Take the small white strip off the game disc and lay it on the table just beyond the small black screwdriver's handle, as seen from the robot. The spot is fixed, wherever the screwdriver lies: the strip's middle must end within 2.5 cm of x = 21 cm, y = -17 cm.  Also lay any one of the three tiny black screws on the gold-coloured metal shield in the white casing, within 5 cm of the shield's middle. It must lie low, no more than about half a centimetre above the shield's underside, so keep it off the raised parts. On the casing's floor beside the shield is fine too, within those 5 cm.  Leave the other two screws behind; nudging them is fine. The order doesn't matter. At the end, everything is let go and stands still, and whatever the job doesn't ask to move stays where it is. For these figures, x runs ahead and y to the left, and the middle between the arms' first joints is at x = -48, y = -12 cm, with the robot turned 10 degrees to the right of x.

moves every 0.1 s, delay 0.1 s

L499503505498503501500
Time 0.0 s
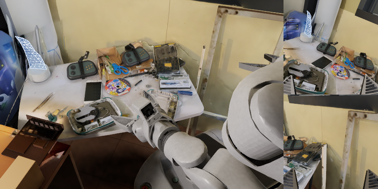C544 R610649456456535583589502546119e665606303 L492650398455537581577471556119e582609262

L499506509495506502500
L499506518493510504491e452530496
L499507523491513505491e437537499
L499508526490516507489
L498507528490516507494
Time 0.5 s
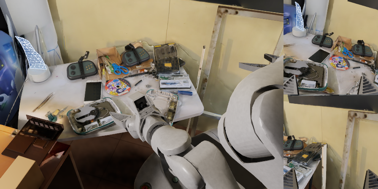C544 R610649456456535583589502546119e665606303 L490655404465546581586482547108e564620263

L498509528490515506491
L497509527490515506494
L496510526489515507490
L495510525489515507493
L495509525489515507490e423491531
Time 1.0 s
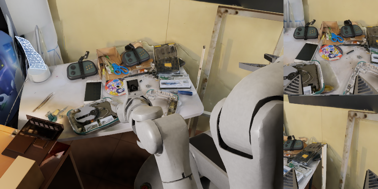C544 R610649456456535583589502546119e665606303 L490661416481559578597499525091e529632276

L494510524489515507493e420475527
L489511522488515508491
L488511521488514508494
L486509521489514509490
L486508522489514509493
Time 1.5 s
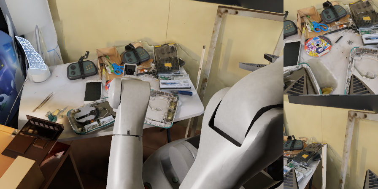C544 R610649456456535583589502546119e665606303 L490668427494572569600509499076e496621290

L486506524490514508491
L484502526491513508494e459441546
L481500527491513509490e465441550
L475495530492512510493
L476490535493512509491
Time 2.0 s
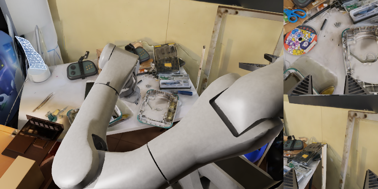C544 R610649456456535583589502546119e665606303 L490680435503587549593516466057e474596315

L482490537493513508494
L484488539494514507490
L488489539494514507493
L489493537493514507490
L493496536493514506494
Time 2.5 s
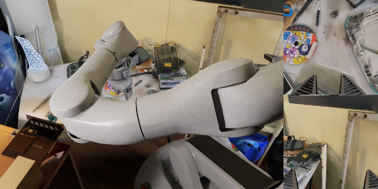C544 R610649456456535583589502546119e665606303 L484686446502595530579517441040e470584343

L493497535493514506482
L496499529493512505485
L498497524495509504495
L498499519496508503500
L498501515497507503500
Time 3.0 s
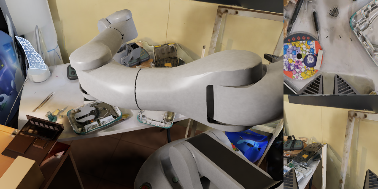C544 R610649456456535583589502546119e665606303 L482688458499599516564513424019e477576365

L499501513497506503500e513488522
L499501510497505502500e513487520
L499496512499504501500
L500497508
L501500504498502501500
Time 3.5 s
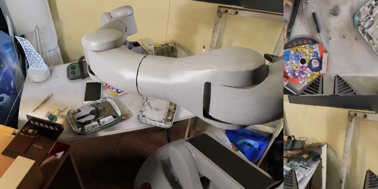C544 R610649456456535583589502546119e665606303 L481689462497599511556511418020e483573375

L500502504497503501500e511492514
L499501507498504502500e513491515
L500497510500503501500
L501497506
L501499501
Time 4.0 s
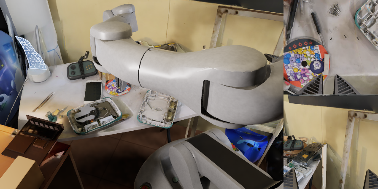C544 R610649456456535583589502546119e665606303 L481690464495600508553510416020e488571380

hold
hold
L504507505497501499500
L506514510495502498500
L509519512496502499500
L507521510496502499500
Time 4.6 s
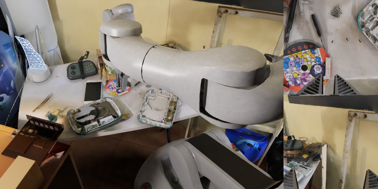C544 R610649456456535583589502546119e665606303 L482693467497600504552505415020e494573385

L505519504497502500500e533511520
L504516501
L503509502
L502508501
L501507501
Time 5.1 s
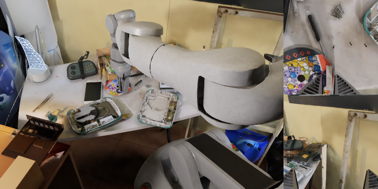C544 R610649456456535583589502546119e665606303 L483700468497600501550503414020e506577393

L501505501
L501503500
L501502500
L501502500
L501502500
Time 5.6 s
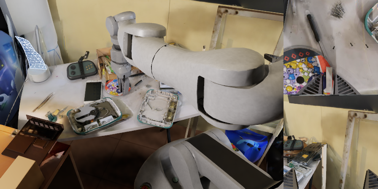C544 R610649456456535583589502546119e665606303 L483702468497600501550502414020e508578394

L500502500500500500495
L500502500500500500495e504498502
L501502499500500500495
L501501499500500500495
L501501498500500499495
L501501499500500499495
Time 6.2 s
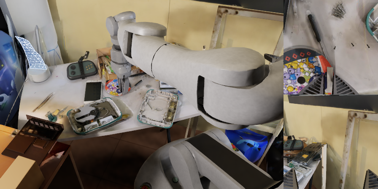C544 R610649456456535583589502546119e665606303 L483702469497600502550503414014e508578394

L501501499500500500495e503500502
L501502499500500500495
L500501500500500500495
L500502497499500500495
L500501497499500500495
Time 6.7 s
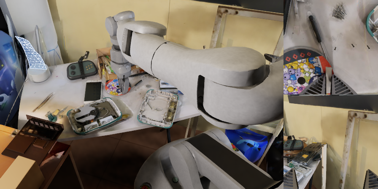C544 R610649456456535583589502546119e665606303 L483702469498600502551503414008e508577394

L501494498500500501508
L501487500
L500483505503495501500e485486493
L503484508505491501500
L501487506504492502500
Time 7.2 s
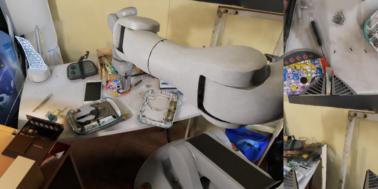C544 R610649456456535583589502546119e665606303 L485698470497600505554506416008e503573392

L501490505503494501500
L501495503502496500500
L499498500
L499499500
L499498500
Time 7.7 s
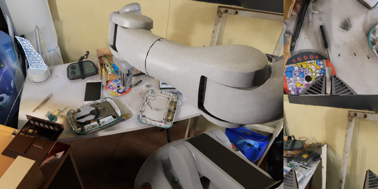C544 R610649456456535583589502546119e665606303 L486695471495600508560509420008e500571390

hold
hold
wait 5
L505500508501502501500
L511500516503504502500
L517501525505506503500
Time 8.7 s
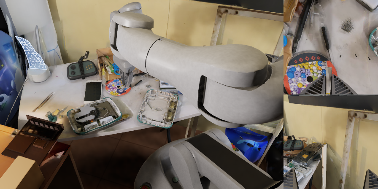C544 R610649456456535583589502546119e665606303 L486694473495599509559511420008e501571390

L520502529506507504500
L517501523504506503500
L517501523504506503500
L517501526505506504500
L518502524505506503500
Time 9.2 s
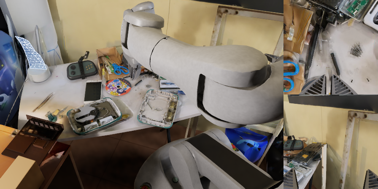C544 R610649456456535583589502546119e665606303 L495694486491598519551521417008e507572394

L511502514503504502500
L507504510502503502500
L507506512502503502500
L508507512502504502500
L506505508502503502500
